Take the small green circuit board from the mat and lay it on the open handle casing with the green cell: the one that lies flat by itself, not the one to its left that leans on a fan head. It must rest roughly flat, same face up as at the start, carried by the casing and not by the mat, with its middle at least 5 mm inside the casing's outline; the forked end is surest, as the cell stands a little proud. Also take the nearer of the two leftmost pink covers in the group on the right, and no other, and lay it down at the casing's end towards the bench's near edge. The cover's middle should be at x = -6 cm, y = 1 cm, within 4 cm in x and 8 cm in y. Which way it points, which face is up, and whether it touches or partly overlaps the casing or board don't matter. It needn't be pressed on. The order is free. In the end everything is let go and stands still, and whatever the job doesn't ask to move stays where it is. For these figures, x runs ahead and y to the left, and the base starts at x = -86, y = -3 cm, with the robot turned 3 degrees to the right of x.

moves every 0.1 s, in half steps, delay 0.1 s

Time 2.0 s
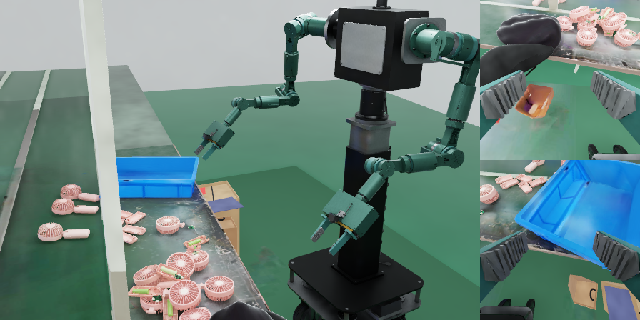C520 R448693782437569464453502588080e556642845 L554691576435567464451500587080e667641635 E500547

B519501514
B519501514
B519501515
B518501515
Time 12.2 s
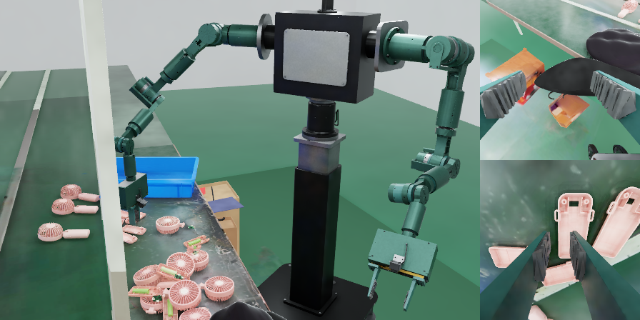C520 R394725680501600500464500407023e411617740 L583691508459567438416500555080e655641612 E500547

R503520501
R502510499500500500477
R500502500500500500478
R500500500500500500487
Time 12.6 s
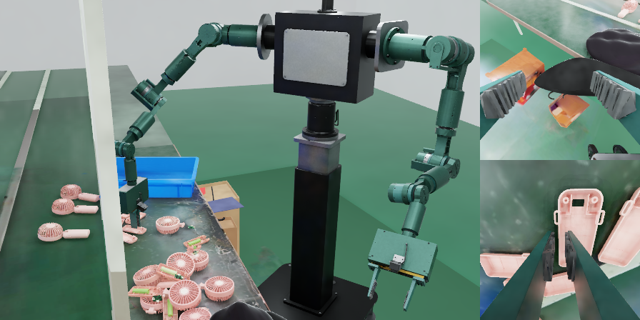C520 R394727679501600500464500407005e412619739 L583691508459567438416500555080e655641612 E500547

R500500500500500500495
R500500500500500500495
R500500500500500500495
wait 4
R504480499
R509460499
R527436501500502500495
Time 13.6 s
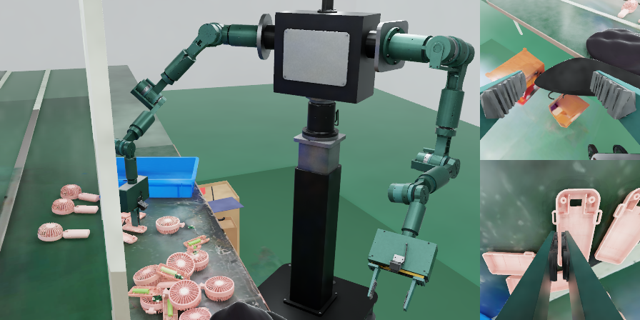C520 R395723679501600500464500407005e411618741 L583691508459567438416500555080e655641612 E500547

R544418501
R576444502501528502495
R604474497501554502495
R619492497500554500495
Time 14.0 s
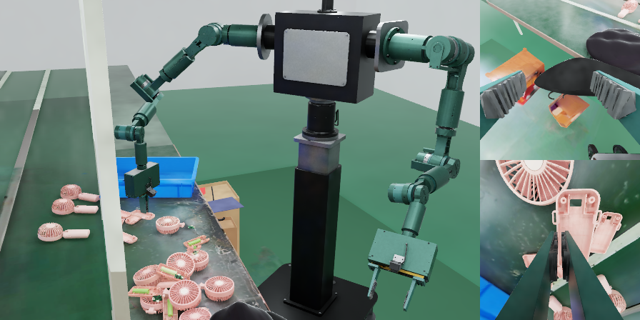C520 R411710679500600500443500418005e411618746 L583691508459567438416500555080e655641612 E500547

R619500497499554498495
R621502497499556498495
R620502496500558500495
R622502494502558499495
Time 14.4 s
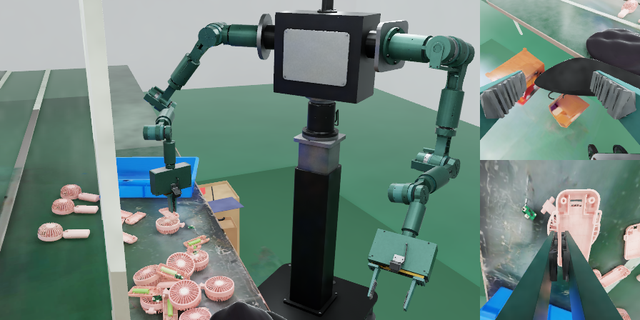C520 R437710678500600500413500451005e427629746 L583691508459567438416500555080e655641612 E500547

R622500494500556500495
R616506496499554498495
R611512497499552498495
R585528498500532500495
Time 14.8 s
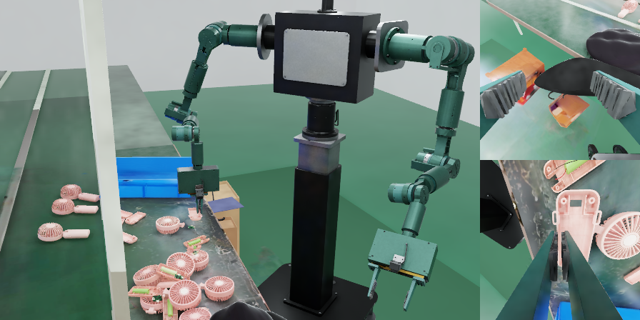C520 R461711677500600500400500492005e446638745 L583691508459567438416500555080e655641612 E500547

R561540497501512497496
R532536500
R514530500
R503516501
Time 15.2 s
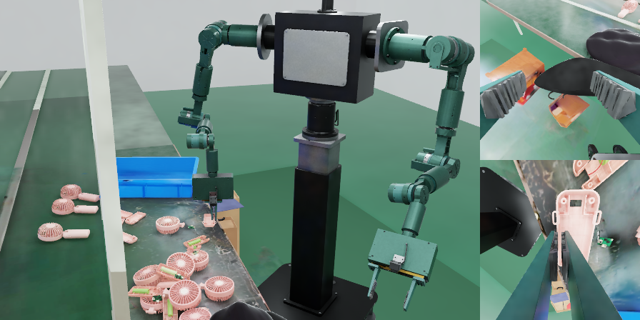C520 R470719676501600500400501498005e457640745 L583691508459567438416500555080e655641612 E500547

hold
hold
hold
R500514500
R500526500499500503496
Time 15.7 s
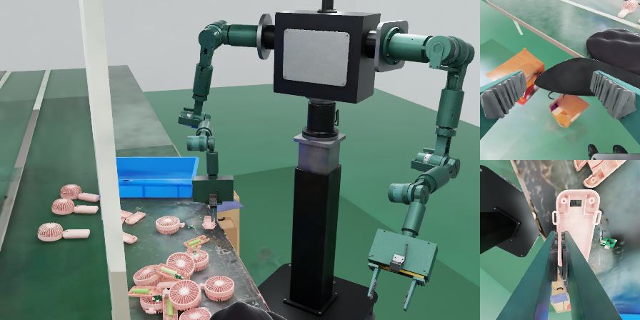C520 R470721676501600500400501498005e457640745 L583691508459567438416500555080e655641612 E500547

R500526500
R501520502
R500516500
R500516500
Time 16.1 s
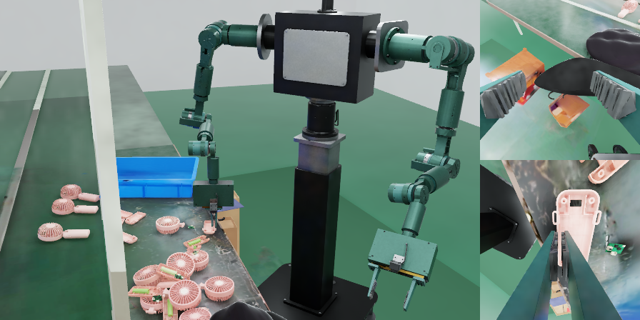C520 R470725677500600500400500498005e458641745 L583691508459567438416500555080e655641612 E500547

R500508500500500500515
R500500500500500500515
R500500500500500500509
hold
